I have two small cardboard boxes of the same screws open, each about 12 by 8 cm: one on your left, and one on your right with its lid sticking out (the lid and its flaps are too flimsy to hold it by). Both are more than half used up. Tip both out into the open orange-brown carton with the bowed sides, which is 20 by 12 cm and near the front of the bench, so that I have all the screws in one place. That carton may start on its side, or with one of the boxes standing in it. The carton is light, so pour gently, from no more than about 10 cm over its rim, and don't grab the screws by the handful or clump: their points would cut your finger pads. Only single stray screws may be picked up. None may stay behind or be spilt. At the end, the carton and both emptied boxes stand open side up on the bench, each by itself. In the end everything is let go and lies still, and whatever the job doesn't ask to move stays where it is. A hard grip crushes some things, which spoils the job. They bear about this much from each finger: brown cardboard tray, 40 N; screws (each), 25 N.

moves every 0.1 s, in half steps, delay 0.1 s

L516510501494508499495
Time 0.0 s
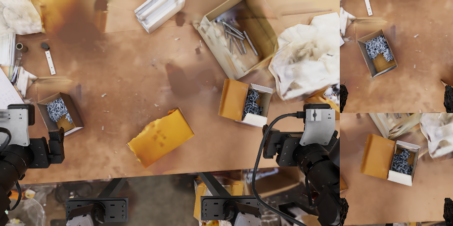C588 R565639249499587549600500502094 L431640243497590543600502503094

L532518501490516497495
L554530503482526496492
L570540502478534496492
L580548499472540496492
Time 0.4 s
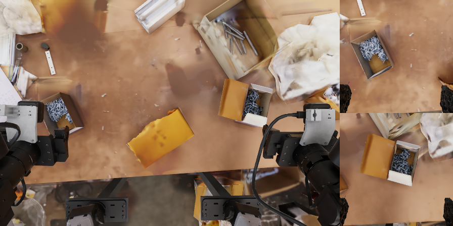C588 R565639249499587549600500502094 L437643245501592539600501493084

L585552495470542493492
L561538489476532494494
L563538485476532494500
L572538484476534494500
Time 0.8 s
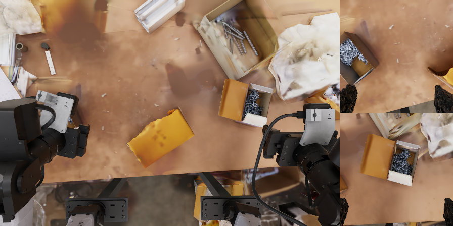C588 R565639249499587549600500502094 L446649247508595529597499477076

L566536484478530494500
L568542484474532494500
L570542484474534494500
L564536483476532494500
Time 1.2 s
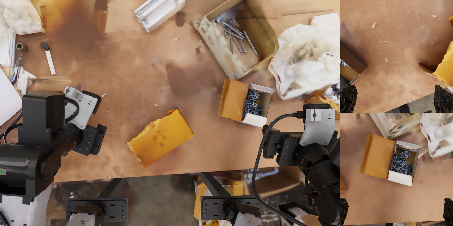C588 R565639249499587549600500502094 L456654247512597519593496462076

L570538482475534492500
L572536480475534492500
L566530480477532492500
L570532478477534492500
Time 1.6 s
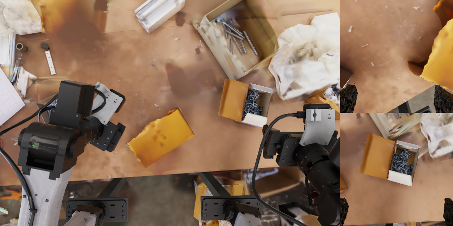C588 R565639249499587549600500502094 L467661247516598507585490448076

L572530478477534492500
L566524480481532492500
L570528478478532494500
L570528478478532494500
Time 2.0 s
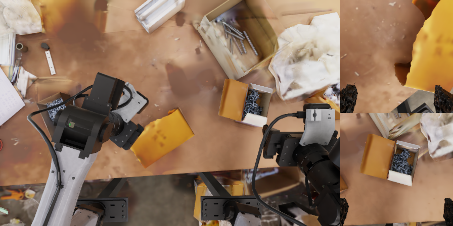C588 R565639249499587549600500502094 L476667246517598496577484438076

L566524480480530494500
L560524477478528494500
L552520478480524494500
L546516478482522494500
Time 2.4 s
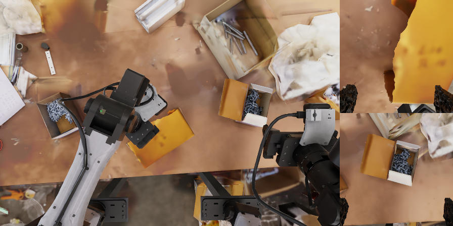C588 R565639249499587549600500502094 L486673246516598488568480429076

L540512475482520494500
L528504476486516495500
L524502480486512495500
L522502478486512495500
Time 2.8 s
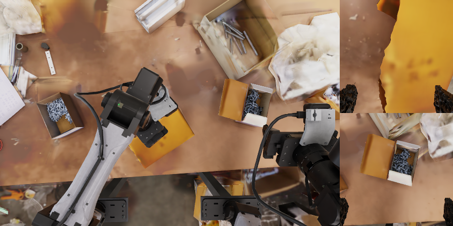C588 R565639249499587549600500502094 L490676245516597483563477425076

L522504480486512497500
L522504478486512497500
L522502480486512497500
L522502478486512497500
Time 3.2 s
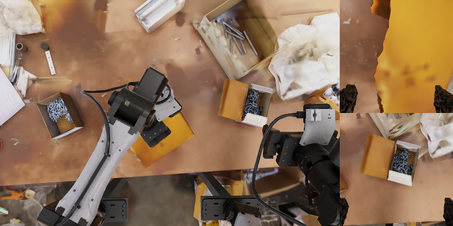C588 R565639249499587549600500502094 L492677245516597481560476424076

L518500479486510497500
L512498477486508497500
L508494479488506497500
L506492478488504497500
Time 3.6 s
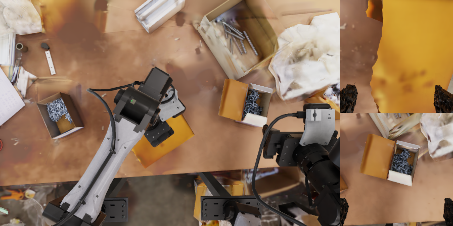C588 R565639249499587549600500502094 L494678245516597480558475422076

L506492478488504497500
L506492478488504497500
L504494480490504499500
L502498482490504499500
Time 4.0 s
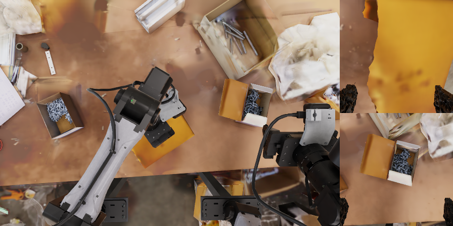C588 R565639249499587549600500502094 L495677244517596478557472422076

L499500488494502501500
L499500494
hold
hold
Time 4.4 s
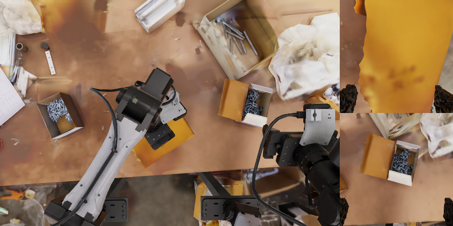C588 R565639249499587549600500502094 L495677242516595475556470423076

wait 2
L500510502498500496500
L500520502495500492500
L496532502491498489500
L492544499489498489500
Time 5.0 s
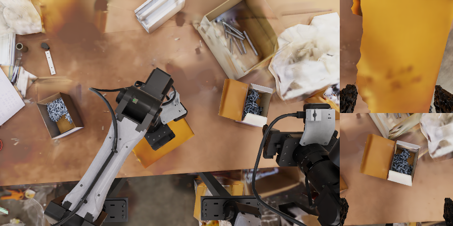C588 R565639249499587549600500502094 L495678241518594472554467423076

L490546505489496491500
L489540509493494491500
L502528502497494494500
L509520491500494496500
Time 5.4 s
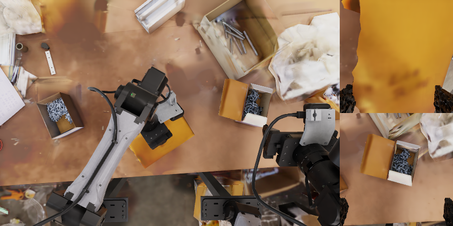C588 R565639249499587549600500502094 L494683240521592467555461426076

L514512483502496498495
L516504479506494501495
L524486474512494503500
L527470470516492503500
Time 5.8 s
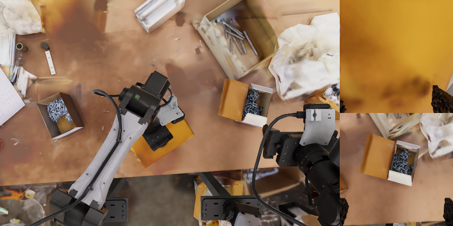C588 R565639249499587549600500502094 L496686237519591464555460427071

L524462476522492506495
L516464481523492508495
L514476483523490510492
L514484481525490512492
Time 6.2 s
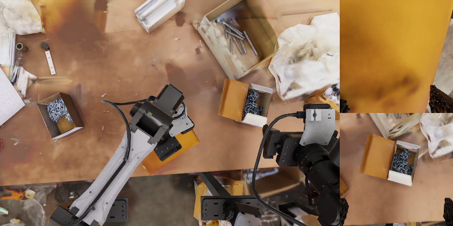C588 R565639249499587549600500502094 L501681231516594470555466424064

L520488474527488512492
L527488472529488511492
L531494469529488511492
L533500471531486509492
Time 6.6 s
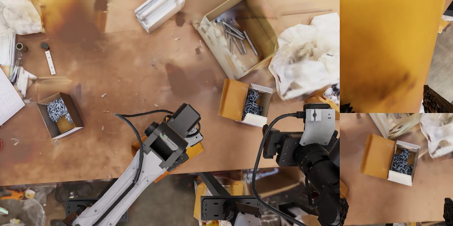C588 R565639249499587549600500502094 L506681223509597476556475421052

L535510469531486509492
L537514469531486509492
L536516477532488507492
L534520481532488505492
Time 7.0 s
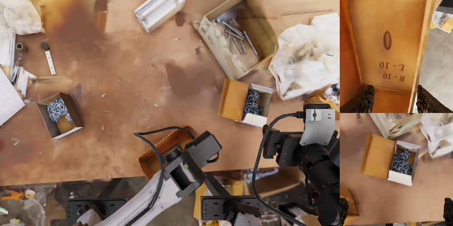C588 R565639249499587549600500502094 L513684213502599484556486418040

L518512500526486500492
L516514503524486500492
L516512505522488498492
L514512503520490500492
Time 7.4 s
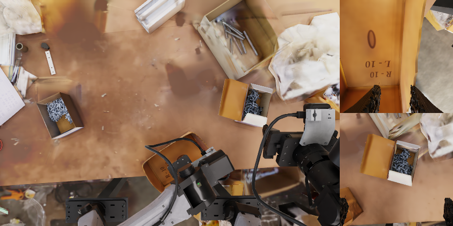C588 R565639249499587549600500502094 L516688209498600490558493419028

L514514499518494500500
L512514503516492499500
L510516505516492499500
L508516505514492499500
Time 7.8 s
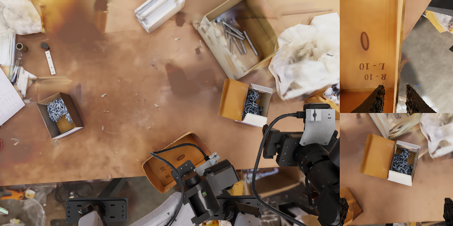C588 R565639249499587549600500502094 L518689206497600493557496418024

L510516505514494499500
L510516505512494499500
L510516505512494499500
L507516507510492501500
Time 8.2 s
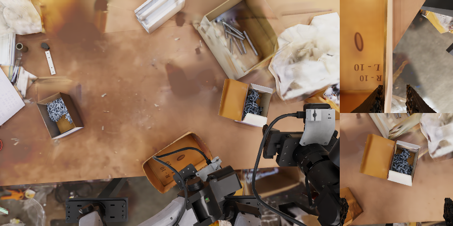C588 R565639249499587549600500502094 L519689204497600495556497417024

L505516510510492501500
L503514514510492501500
L503512516510494499500
L503510516510494499500
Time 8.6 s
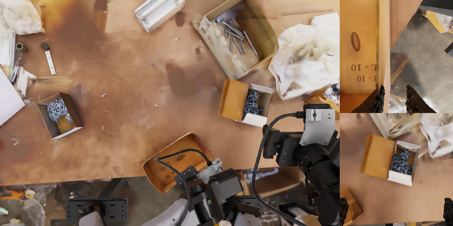C588 R565639249499587549600500502094 L520690203497600495557498418024

L503510516510494499500
L501510514508494499500
L501506510506496499500
L501502506
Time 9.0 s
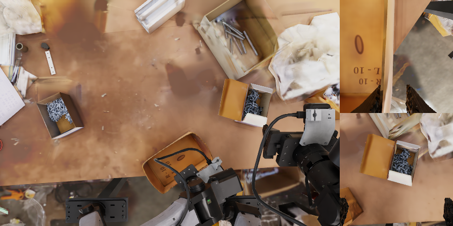C588 R565639249499587549600500502094 L520692205497600498559500419024

L502498504
hold
hold
hold
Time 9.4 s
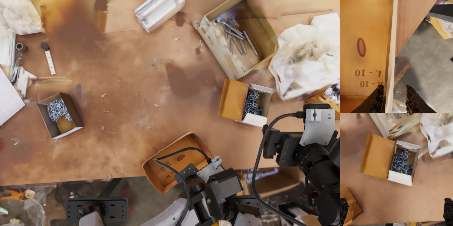C588 R565639249499587549600500502094 L520692205497600499559501419024

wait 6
L498498498500500500495
L498498498500500500495
L500498498500500500492
L500496500500500500492
L500496500500500500493
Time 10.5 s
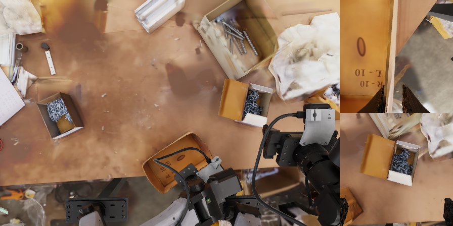C588 R565639249499587549600500502094 L520692205497600499559501419013

L500496500500500500495
L500496500500500500495
L500496500500500500495
hold
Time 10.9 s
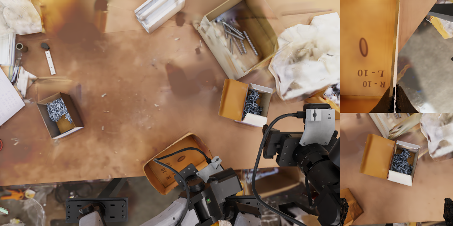C588 R565639249499587549600500502094 L520692205497600499559501419003

hold
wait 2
L498490498
L494482497500500502500
L496470498500504502500
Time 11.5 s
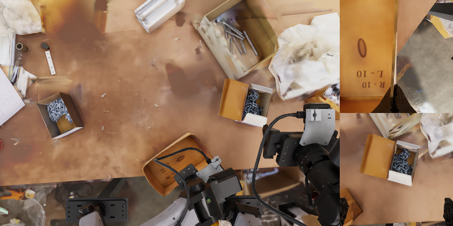C588 R565639249499587549600500502094 L519692205496600499559501419002

L498458498
L482460523500514500500
L460466543498522500500
L443472559498526502500
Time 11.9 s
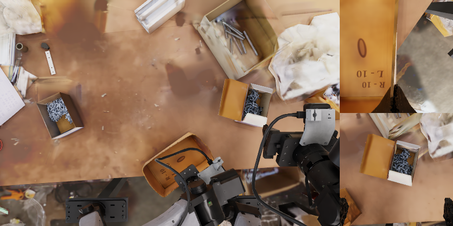C588 R565639249499587549600500502094 L518687207495600499556501417002

L434472571498526500500
L436474567498528500500
L436476563498530500500
L437478561498530500500
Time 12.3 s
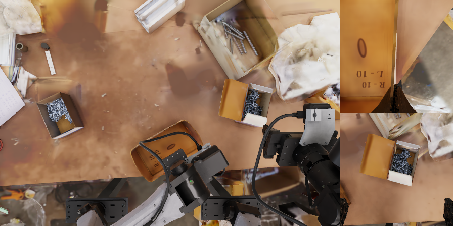C588 R565639249499587549600500502094 L508684218495600498550501413002

L436476563500530498500
L456478544500526498500
L456478546502524496500
L451480550502526496500
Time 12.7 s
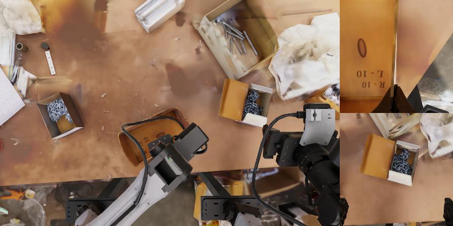C588 R565639249499587549600500502094 L499682226495600497542499409002

L438480563502524496500
L451480550502520496500
L454482548502520496500
L450488548502520496500
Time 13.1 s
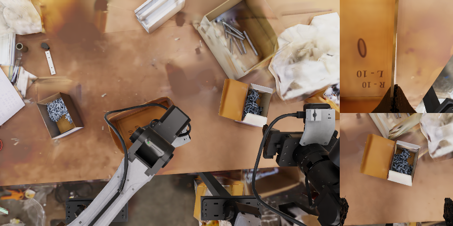C588 R565639249499587549600500502094 L491681235496600498536500407002

L437490559504518496500
L450492548502516498500
L458500545504516498500
L462508543502516498500
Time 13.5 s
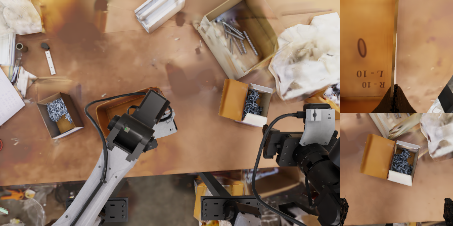C588 R565639249499587549600500502094 L482679242497600500533501406002

L460516543502514498500
L462520545502510498500
L477520538502510498500
L489530529502508498500
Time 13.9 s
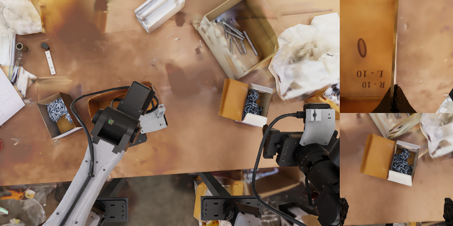C588 R565639249499587549600500502094 L475679246497600500530501405002

L498538524500506498500
L500542518
L497546514
L497548512
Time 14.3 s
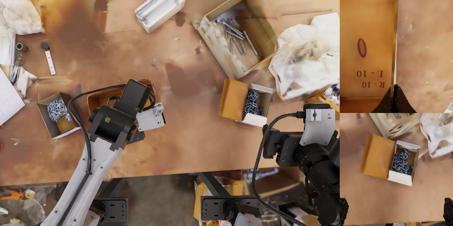C588 R565639249499587549600500502094 L475681247498600501529502404002

L497546514
L497546514
L499540514
L499534514
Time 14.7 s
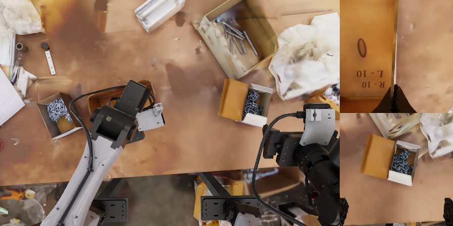C588 R565639249499587549600500502094 L475684247498600501529502404002

L499530512
L499528512
L499528510
L497528510
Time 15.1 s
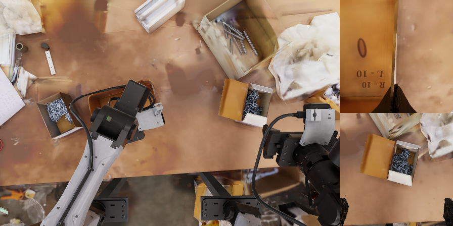C588 R565639249499587549600500502094 L475684248498600502528502404002

L497526508
L500514504
L504504502
hold
